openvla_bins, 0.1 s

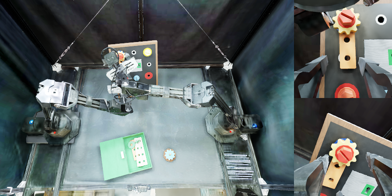R -131 -201 836, -21 -73 65, 87 -44 -21, 58. L -137 -142 893, -15 -91 39, 99 -13 9, 48. Camera 962, 0 -44 -90

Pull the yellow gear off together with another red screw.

128 127 128 128 128 128 255 129 128 128 128 129 128 208
